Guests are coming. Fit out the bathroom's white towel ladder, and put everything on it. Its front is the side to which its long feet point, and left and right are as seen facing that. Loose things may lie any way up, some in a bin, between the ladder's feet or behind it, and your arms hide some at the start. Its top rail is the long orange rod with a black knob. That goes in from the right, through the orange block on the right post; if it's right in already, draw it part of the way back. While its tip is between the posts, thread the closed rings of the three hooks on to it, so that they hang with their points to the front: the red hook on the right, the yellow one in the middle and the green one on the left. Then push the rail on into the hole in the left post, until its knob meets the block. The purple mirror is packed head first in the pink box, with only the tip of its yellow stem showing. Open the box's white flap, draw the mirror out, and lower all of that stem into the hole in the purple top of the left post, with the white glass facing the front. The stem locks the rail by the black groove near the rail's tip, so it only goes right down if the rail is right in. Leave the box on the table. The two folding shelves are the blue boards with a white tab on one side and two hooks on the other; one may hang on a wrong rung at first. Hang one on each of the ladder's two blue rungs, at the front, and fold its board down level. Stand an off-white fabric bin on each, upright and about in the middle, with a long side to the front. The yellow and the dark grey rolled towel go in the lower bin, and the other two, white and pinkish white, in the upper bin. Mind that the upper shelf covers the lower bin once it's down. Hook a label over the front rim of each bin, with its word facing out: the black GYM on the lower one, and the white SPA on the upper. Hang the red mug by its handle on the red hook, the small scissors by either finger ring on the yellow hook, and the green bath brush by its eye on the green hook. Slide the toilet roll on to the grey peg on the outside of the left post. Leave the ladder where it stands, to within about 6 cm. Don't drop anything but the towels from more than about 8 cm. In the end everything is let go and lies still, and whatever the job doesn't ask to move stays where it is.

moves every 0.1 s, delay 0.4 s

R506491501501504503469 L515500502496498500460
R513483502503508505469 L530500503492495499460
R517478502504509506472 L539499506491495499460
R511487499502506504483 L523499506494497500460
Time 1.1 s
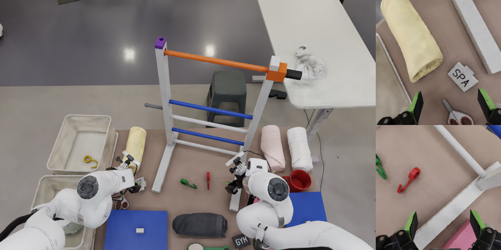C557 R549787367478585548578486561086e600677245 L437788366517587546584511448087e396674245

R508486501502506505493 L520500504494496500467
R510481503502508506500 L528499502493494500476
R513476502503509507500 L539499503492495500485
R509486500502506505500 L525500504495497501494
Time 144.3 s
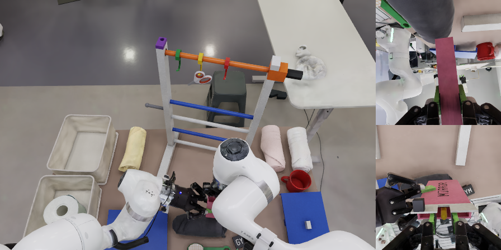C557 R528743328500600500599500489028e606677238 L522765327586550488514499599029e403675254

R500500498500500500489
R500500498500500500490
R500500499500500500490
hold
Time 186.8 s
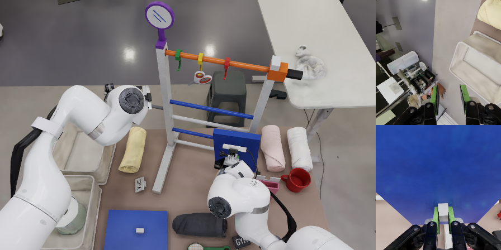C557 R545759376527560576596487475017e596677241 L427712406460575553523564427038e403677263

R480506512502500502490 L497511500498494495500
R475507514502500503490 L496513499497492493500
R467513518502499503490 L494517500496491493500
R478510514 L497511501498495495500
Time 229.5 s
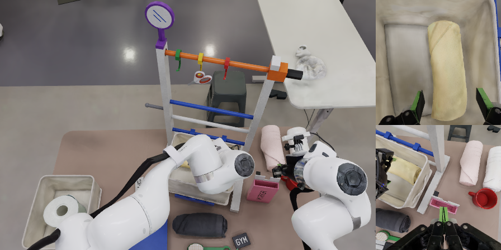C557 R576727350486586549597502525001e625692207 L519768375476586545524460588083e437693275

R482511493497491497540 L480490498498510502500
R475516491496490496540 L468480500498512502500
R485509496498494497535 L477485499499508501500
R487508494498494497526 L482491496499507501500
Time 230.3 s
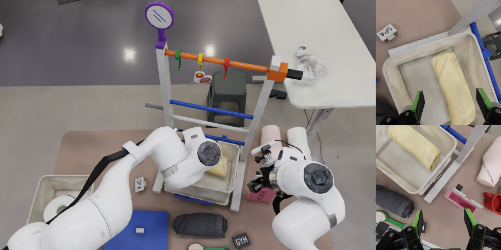C557 R561737344485591538589495546070e627689214 L500753375484588545548467581083e420682267

R483510491498491497500 L479491496500510503500
R477515489497490496500 L468483495500512502500
R485511495498494497500 L476487495500508501500
R486509495498493498500 L480491495500507501500
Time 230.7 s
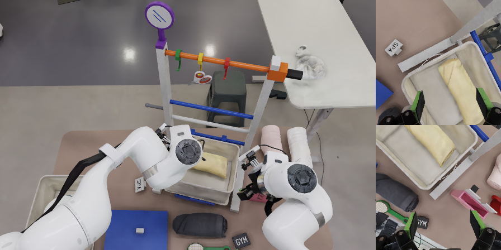C557 R553742340486594532581492558086e627687218 L489747373488588546561470574083e409677260

R483511491497491497500 L479491495501510502500
R477515488496490496500 L467484493501511502500
R485510494498493497500 L475488494501507501500
R486508494498493498500 L481492494501507502500
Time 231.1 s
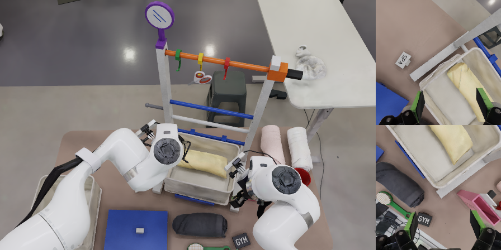C557 R546747336487595527573491568086e626685222 L479742371492588546571473565083e401675254

R484511490498491498500 L478491495502510503500
R478517488497490497500 L467485492502511502500
R486511494498494498500 L475489493502508501500
R487510494498493498500 L480493494502507502500
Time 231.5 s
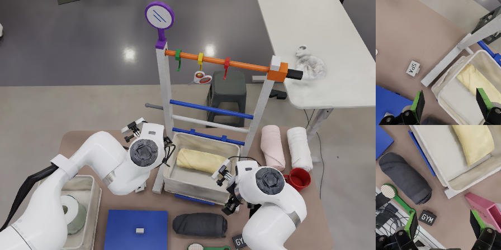C557 R539752333488597522563490577086e624683227 L469736369495588548580474555083e392674246

R484511491498490497500 L478492494503509503500
R479517488497490496500 L467485491503511503500
R485511494498494498500 L476490492502508501500
R487510495498493498500 L480493493502507502500
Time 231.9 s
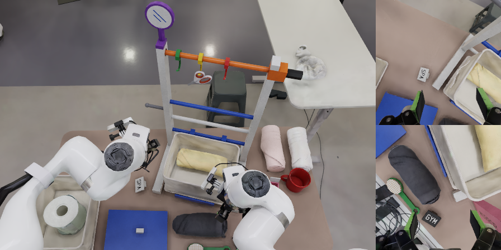C557 R532758328489598517553491585086e621681231 L458732366499587550587476543083e382675239

R485513493497490497500 L478492493504509504500
R480519491496490497500 L467486489505510503500
R486512496498494498500 L475491491503507501500
R489512497498493499500 L479494492503507502500e486510482
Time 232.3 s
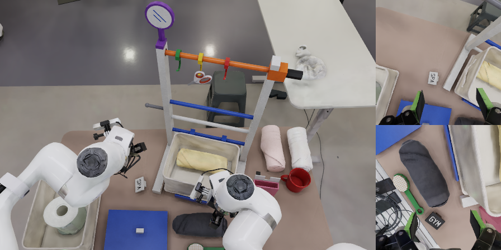C557 R526763324492599513541492591086e617679236 L447727363503585552593478530083e373678232

R488516497498491498500 L478493493504508504500e487511482
R484520498497491497500 L471489490505508503500
R486515500498493498500 L475492490504507502500
R490511501498494499500 L490498496501503501500
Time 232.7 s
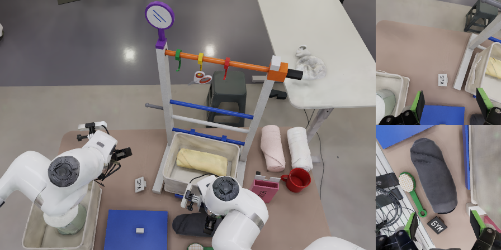C557 R520770321495600508529494596086e612678241 L437723359507583556596480517083e364683225

R493511502498494499500
R493512503498495499500 L503500502
R493509503499496499500 L501499501
R495506502499497500500
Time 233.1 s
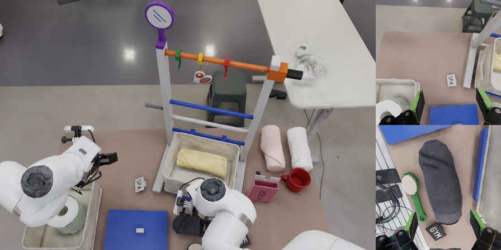C557 R515776320497600504518496598086e606677246 L427719356510580559598483507083e358688218

R496505502499497500500
R496505502499497499500
R495506502499497499500
R495506501499497499500
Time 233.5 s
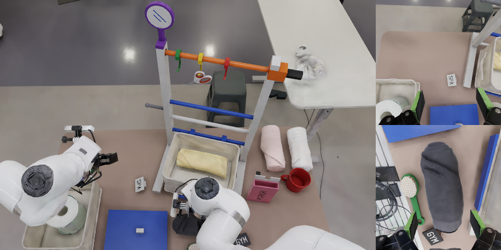C557 R512781321499600501510499599086e602677249 L427720356510580558598483506083e358688218

R497503501
hold
hold
hold
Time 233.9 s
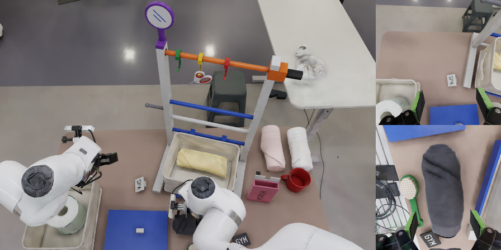C557 R511784321500600500505500600086e599677251 L427720356510580559598483506083e358688218

hold
R488509501500498501500
R477517502500497501500
R473525503500497500500
R478524503
R488513502
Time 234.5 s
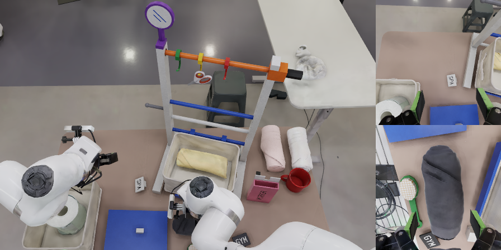C557 R510784321500600500504500600086e597677253 L427719356510580559598483507083e358688218

R496513500500499500500
R499515500
R499519500
R498513500
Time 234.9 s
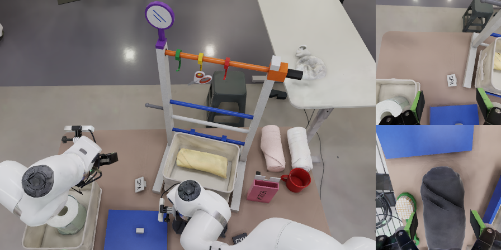C557 R501794322500600500501500600086e588678258 L427720356510580559598483507083e358688218

R499508500
R500507500
R500510500
R500507500
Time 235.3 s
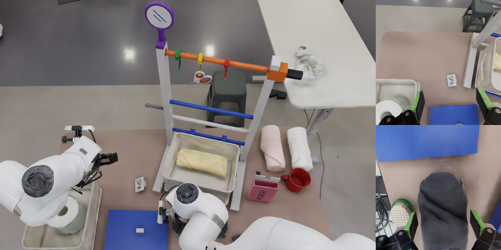C557 R500800322500600500500500600086e585679260 L427720356510580559598483507083e358688218

R500505500
R500506500
R500508500
R500507500
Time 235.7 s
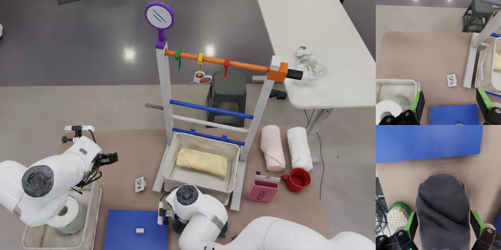C557 R500803322500600500500500600086e583679260 L427720356510580559598483507083e358688218

R500502500
hold
R500500500500500500460
R500500500500500500460
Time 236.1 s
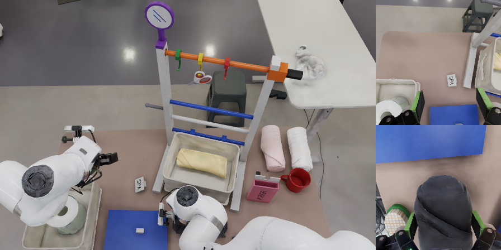C557 R500805322500600500500500600086e582680261 L427720356510580559598483507083e358688218

R500500500500500500460
R501501500500500500460
R501502500500500500460
R501502500500500500460
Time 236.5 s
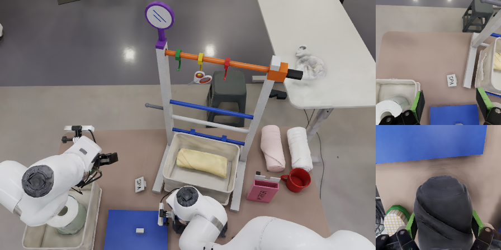C557 R500805322500600500500500600079e582680261 L427720356510580559598483507083e358688218

R501502500500500500460
R501502500
hold
hold
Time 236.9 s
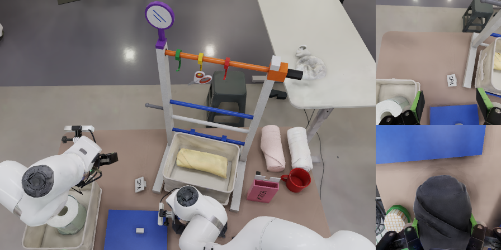C557 R500805322500600500500500600070e582680261 L427720356510580559598483507083e358688218

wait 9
R501486500
R501471499
R499455501500501499490
R499453503500502499490
R496452510500505498490
R495448513499507498490
R494443515499507498490
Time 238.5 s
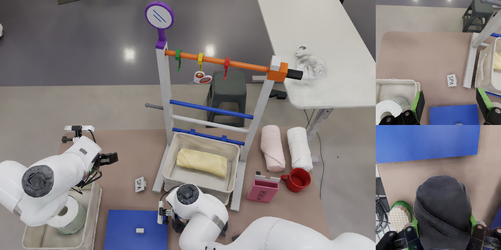C557 R500798322500600500500500600070e585679259 L427720356510580559598483507083e358688218

R495444516500507498490
R498450523500507499490
R500454531500506499490
R503469535500504499490
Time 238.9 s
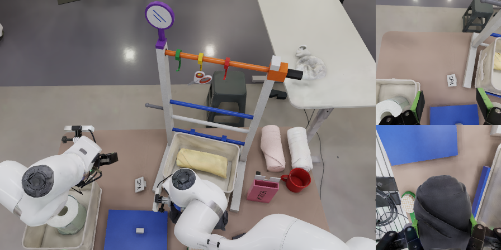C557 R498777326501600499508501600070e589678257 L427720356510580559598483507083e358688218

R503479532500502500490
R503485531500502501490
R502488520
R503493521500502500490
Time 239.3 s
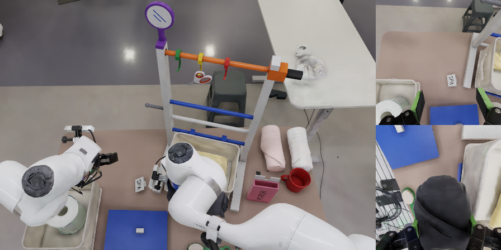C557 R497758337502600499517500599070e587679260 L427720356510580559598483507083e358688218

R503497527
R505497538500502500490
R503496523
R501498520500501500490
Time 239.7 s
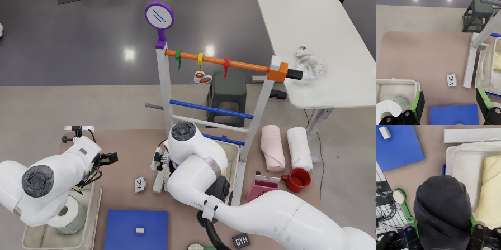C557 R498753348501600499519500598070e583680264 L427720356510580559598483507083e358688218

R504500526
R507503538500502501490
R503502523
R499511507
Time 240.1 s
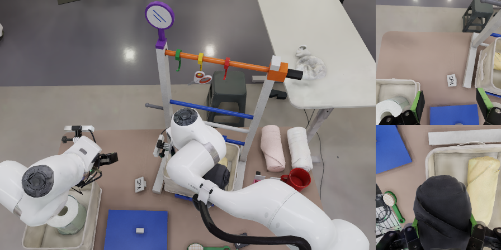C557 R499753360501600499522501598070e578683271 L427720356510580559598483507083e358688218

R499524500
R501521503
R501517501
R499513496
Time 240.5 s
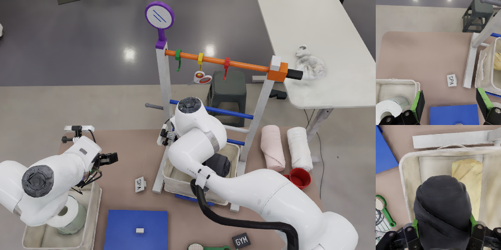C557 R501755371500600499524501597070e574686277 L427720356510580559598483507083e358688218

R499520496
R499512499
R500505499
R500506498
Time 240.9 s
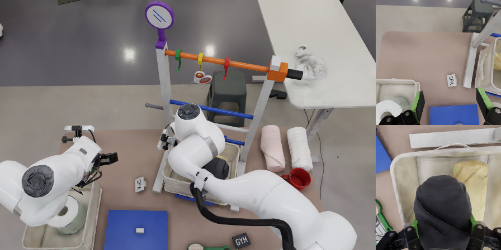C557 R501765371500600499524501597070e574687277 L427720356510580559598483507083e358688218

R500509498
R499507499
R499504499
R499505499
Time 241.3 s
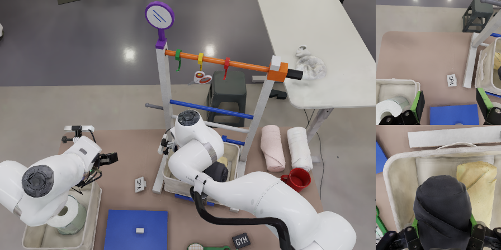C557 R501771370500600499524501597070e574687277 L427720356510580559598483507083e358688218

R499505499
R499505500
R499502500
hold
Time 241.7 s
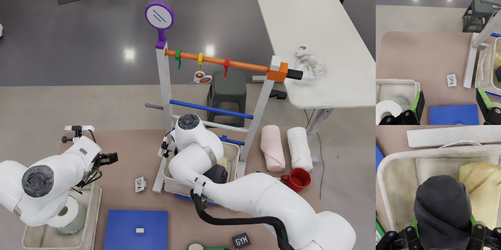C557 R501774369500600499524501597070e574687277 L427720356510580559598483507083e358688218

R500497500
R500497500
R500498500
hold
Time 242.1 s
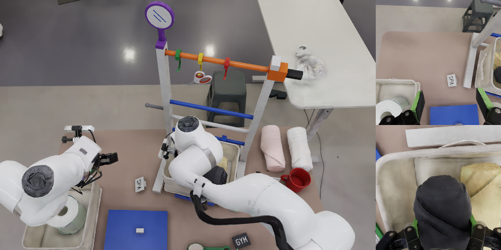C557 R501777369500600499524501597070e573687277 L427720356510580559598483507083e358688218

hold
hold
R501499500500500500514
R500499500500500500513
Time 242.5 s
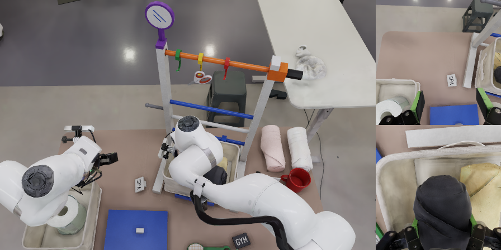C557 R500776369500600499524501597070e573687277 L427720356510580559598483507083e358688218

R500500500500500500513
R500500500500500500507
hold
hold
hold
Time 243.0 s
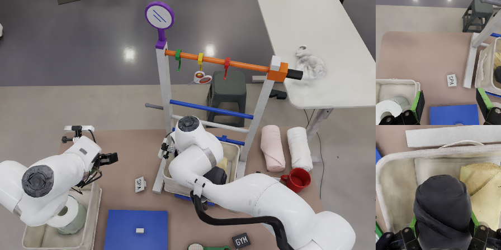C557 R501776369500600499524501597075e573687277 L427720356510580559598483507083e358688218

hold
hold
hold
hold
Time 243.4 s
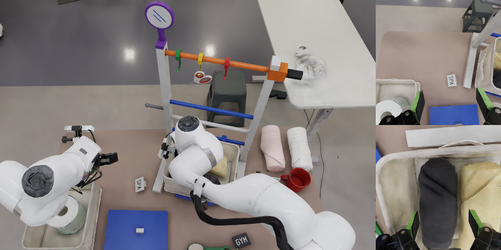C557 R501776369500600499524501597082e574687277 L427720356510580559598483507083e358688219

R500489500 L513506496498500501500
R500478500 L526512492496499501500
R500469499 L535516491494498501500
R501481499 L520508496496499500500
R500484500 L518507495496499500500
R500480500 L523510491495499500500
R500471500 L534516490494499502500
R501481499 L522509496497499501500
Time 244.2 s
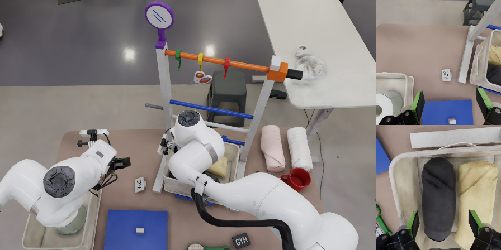C557 R501767369499600500524501597082e575686276 L437725353508583555598485509083e362685222

R501484500 L518507495497499500500
R501480501 L523509491496499500500
R502471500 L533516489494499501500e522491511
R502482499 L523509495496499501500e518493508
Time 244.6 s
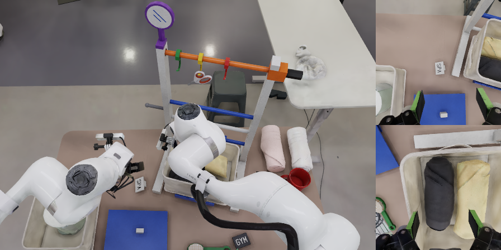C557 R501759369499600500524501597082e575686275 L448730351506587549599487511083e366681227

R513487499501503501500 L518507495497499501500
R524485499501506503500 L521509490497498500500
R531477498502507504500 L532516487495498501500
R518486497501504503500 L522510495497499501500
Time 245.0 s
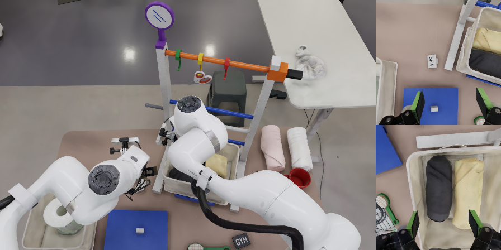C557 R501750369500600500524500597082e576685275 L458735348505590544598488513083e372679231

R516492497501503502500 L518507495497499500500
R523490498501505503500 L521509490496499500500
R534481497502507505500 L531516487495499501500
R522487496501504504500 L523510494497499501500
